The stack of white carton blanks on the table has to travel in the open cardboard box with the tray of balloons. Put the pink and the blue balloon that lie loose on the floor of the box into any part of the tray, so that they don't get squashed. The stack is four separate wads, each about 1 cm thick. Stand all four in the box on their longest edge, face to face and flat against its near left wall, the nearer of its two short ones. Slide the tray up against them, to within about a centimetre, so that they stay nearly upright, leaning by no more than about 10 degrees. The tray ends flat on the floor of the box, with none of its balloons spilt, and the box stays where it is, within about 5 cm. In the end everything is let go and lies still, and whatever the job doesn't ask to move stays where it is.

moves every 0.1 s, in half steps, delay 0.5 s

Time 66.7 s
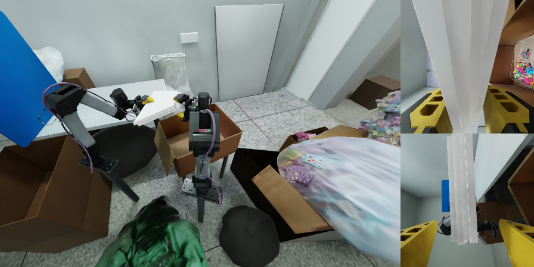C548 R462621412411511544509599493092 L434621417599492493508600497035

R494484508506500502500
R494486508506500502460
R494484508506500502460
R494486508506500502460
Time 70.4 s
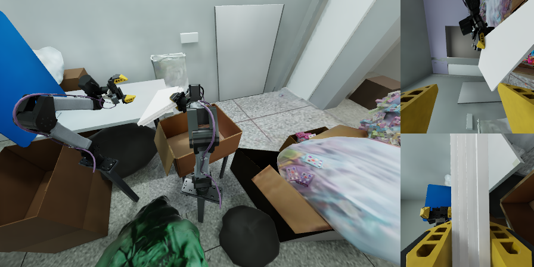C548 R457618423422529555536593503035 L405599422599491512509600499092

R530552477495482412490 L500504500489504502500
R533560472490478411490 L500506500492502502500
R536570464486474413490 L500506500
R539570461482472413490 L500504500
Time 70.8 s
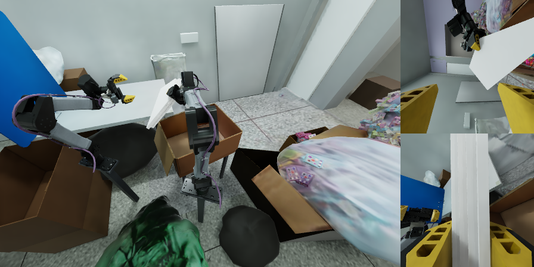C548 R457613425437549561568572513035 L405600422599492512509600495092

R539564461481470417490
R539556461482470423490
R535548466483474436490
R531542472483478443490
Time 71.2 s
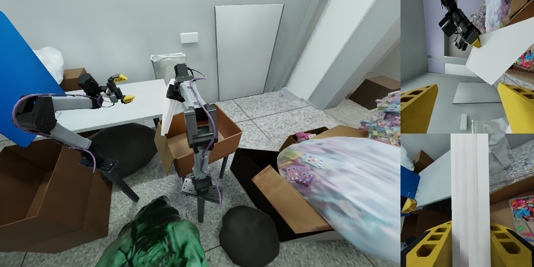C548 R460613421455568559589540522035 L405600422599493511508599491092

R521534483485484458490
R513530492487490469490
R511530495489494478490
R510530500489496481490
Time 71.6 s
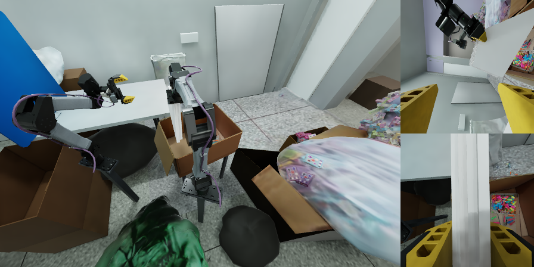C548 R464617415472582551593510534035 L405600422599494511507599489092

R509530501490498483490
R509530501490500483490
R507530500488500485490
R507528500490500486490
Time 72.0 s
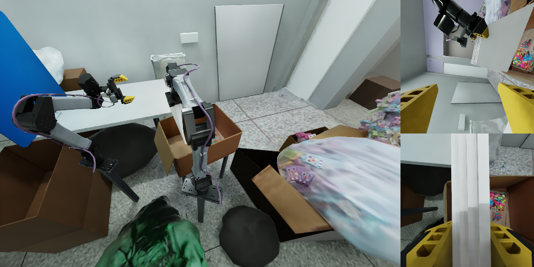C548 R465618412480586547591498541035 L405600422599494511507599489092

R507518497492500490490
R505506496
R504498498
hold
